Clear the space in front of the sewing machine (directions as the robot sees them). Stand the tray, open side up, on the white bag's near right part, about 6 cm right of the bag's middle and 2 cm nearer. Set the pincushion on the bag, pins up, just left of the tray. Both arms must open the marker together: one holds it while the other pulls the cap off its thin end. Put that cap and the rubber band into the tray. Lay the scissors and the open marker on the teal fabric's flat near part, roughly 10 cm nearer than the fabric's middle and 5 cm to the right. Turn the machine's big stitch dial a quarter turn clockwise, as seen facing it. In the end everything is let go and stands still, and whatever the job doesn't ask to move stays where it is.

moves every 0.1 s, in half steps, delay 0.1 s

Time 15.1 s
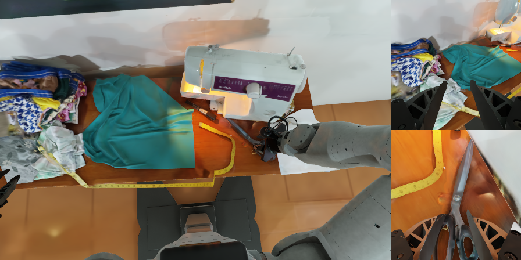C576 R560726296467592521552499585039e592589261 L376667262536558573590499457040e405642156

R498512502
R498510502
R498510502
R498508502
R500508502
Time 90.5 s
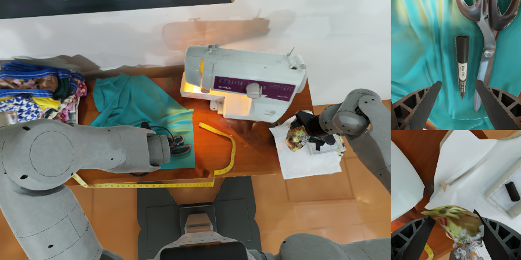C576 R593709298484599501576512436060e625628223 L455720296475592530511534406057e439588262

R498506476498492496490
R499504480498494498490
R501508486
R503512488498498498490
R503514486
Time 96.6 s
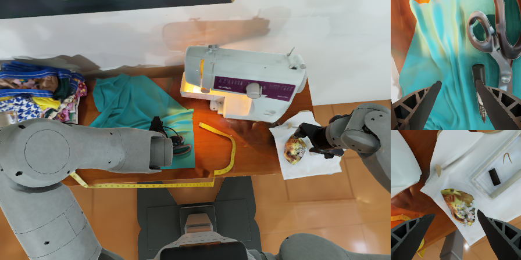C576 R594701288487599505580514442072e626615213 L469719305491589546494545411057e436592263

L593476541524536480500e474528504
L599466541528536478500e472530502
L606458536530536476500e474532502
L606448530530536476500e474534502
L603438521530536476500e472534500
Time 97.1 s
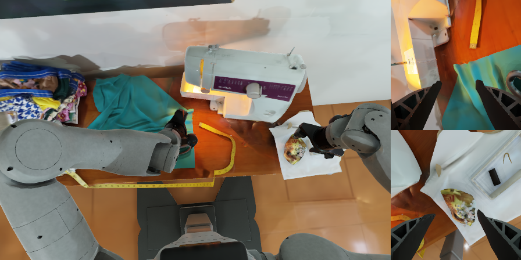C576 R594701288487599505580514442072e626615213 L495710316526573563476568431057e430599264

L597430515532534474500e472534498
L592424509534532474500e472534498
L582422502534530476500e474534496
L573420495532528476500e474532496
L563422490532526478500e476530494
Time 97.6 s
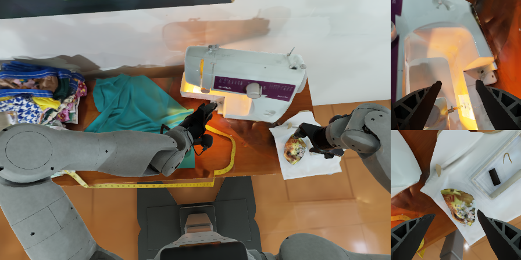C576 R594701288487599505580514442072e626615213 L520690318560543567476590464057e424606264

L551426486530524480500e478528494
L541432483527522484500e478524492
L531438484525518486500e480522493
L523446484521514487500e484520493
L517460485517512489500e486516495
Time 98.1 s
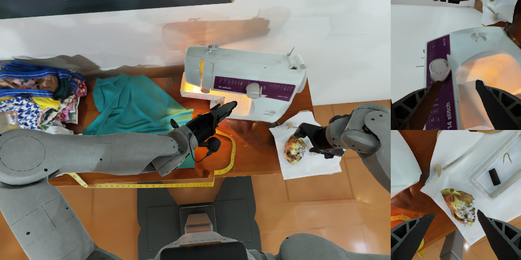C576 R594701288487599505580514442072e626615213 L532672313578516560485599493057e420612263

L511470489513508491500e490512495
L504484496506504494500e494508498
L500492500e496504498
L498496502
hold
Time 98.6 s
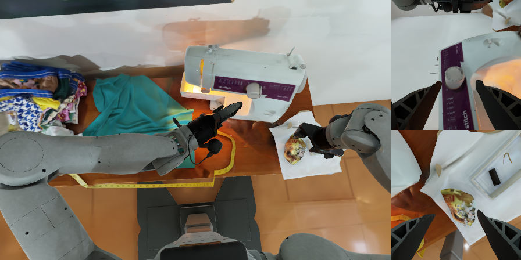C576 R594701288487599505580514442072e626615213 L535667311582508556490599501057e419614263

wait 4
L523504518e521506514
L571508549e565518539
L591508549e579522544
L559504518e546514523
L518504501
L502504500
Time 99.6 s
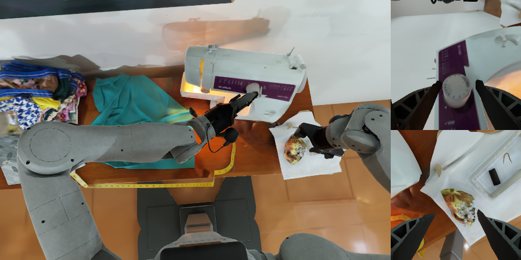C576 R594701288487599505580514442072e626615213 L547667319582507556490600502057e429617268

hold
hold
L502502498
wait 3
L500500500500500500460
L500500500500500500460
L500500500500500500460
L500502500500500502460
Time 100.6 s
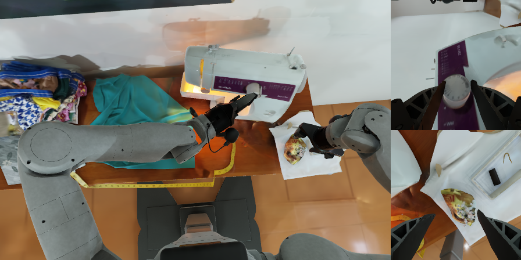C576 R594701288487599505580514442072e626615213 L547667319582507556490600502042e429617268

L500502500500500502460
L500502500500500500460
L500502500503500516490
L500502500504500532490
L500500500505500540490e536404495
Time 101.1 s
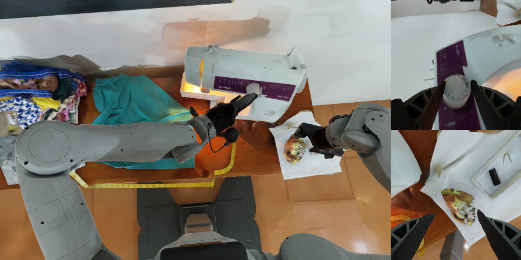C576 R594701288487599505580514442072e626615213 L547667319581513557483598503042e430613268

L500500500505500540490e545402491
L500500500507502541490
L500500500507502541490
L500500500507502541490
L500498500507500541490
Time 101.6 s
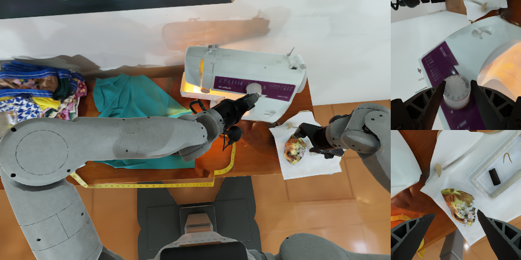C576 R594701288487599505580514442072e626615213 L547668319572538557449586506042e439593265

L502498500507500539490
L502498500507502539490
L502498500507502539490
L502498500507502539490
L502498500507502539490
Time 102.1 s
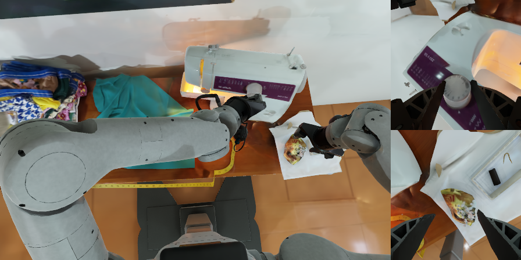C576 R594701288487599505580514442072e626615213 L547668319555558560423563510042e453579259

L502496500507500541490
L502496500507500541490
L504496500507502539490
L504496500505502536490
L504496500507502539490
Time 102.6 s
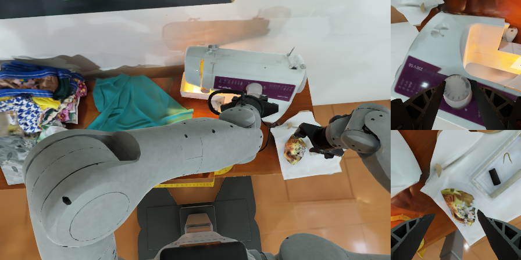C576 R594701288487599505580514442072e626615213 L546668320531571563406531512042e469573252

L504496500507502539490
L504496500507502539490e549512493
L504496500507502537490e542522501
L506498498505500536490
L506496500505500520490
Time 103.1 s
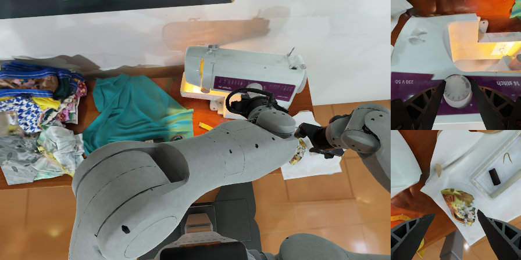C576 R594701288487599505580514442072e626615213 L546669319505575566401495514042e482574248

L506496500e506506504
L506496500e493504508
L506498500
L506496500
L506496500
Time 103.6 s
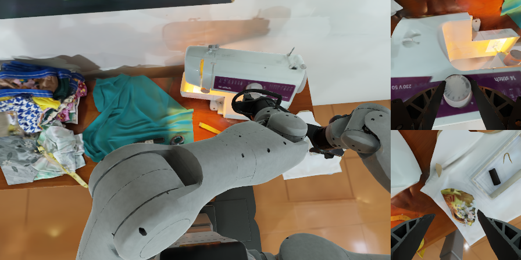C576 R594701288487599505580514442072e626615213 L546669319501574568402489513042e486576248

L506496500
L506498500
L506498500
L504498500
L504498500
L506498500
L506498500
L504498500500500500514
L504498500500500500514
L504498500500500500512
L494502500
L494502500
L494502500
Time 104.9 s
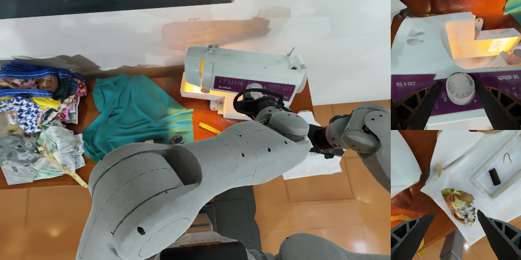C576 R594701288487599505580514442072e626615213 L547668319502574568401490513055e485576248

L496502500
L499492492
L499482484
L501476480e473492508
L499474482e469496514
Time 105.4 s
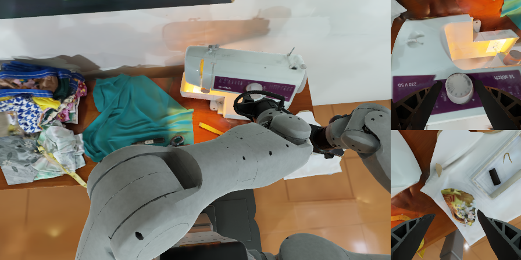C576 R594701288487599505580514442072e626615213 L546666317500574568402488513055e485575247

L501478480
L501478480
L499474482
L499478486e477496508
L500486494e481502513
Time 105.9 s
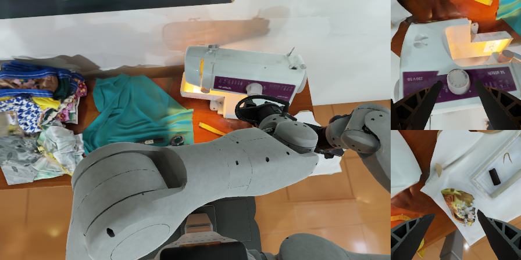C576 R594701288487599505580514442072e626615213 L546661312500574568402488513055e481573248

hold
hold
hold
hold
hold
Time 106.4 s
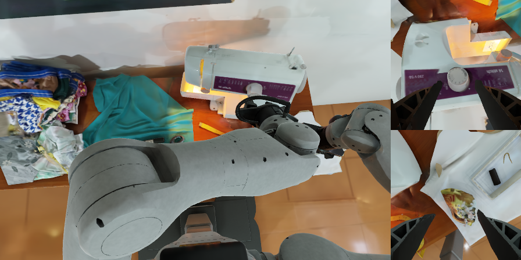C576 R594701288487599505580514442072e626615213 L546660312501574567402489513055e479573249

hold
hold
hold
hold
hold
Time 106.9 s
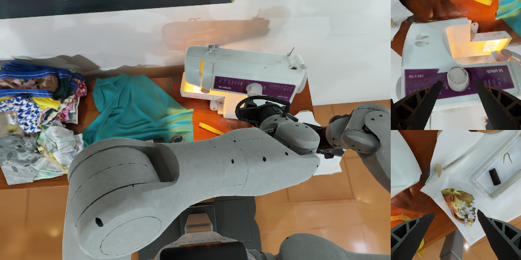C576 R594701288487599505580514442072e626615213 L546660312501574567401489513055e479573249

hold
hold
hold
hold
hold
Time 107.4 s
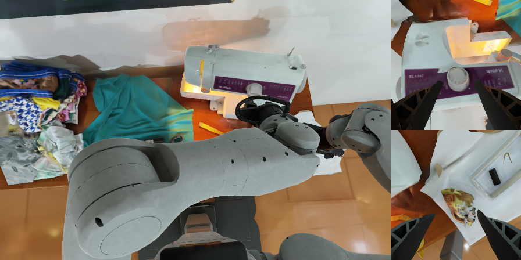C576 R594701288487599505580514442072e626615213 L546660312501574567401489513055e479573249

done
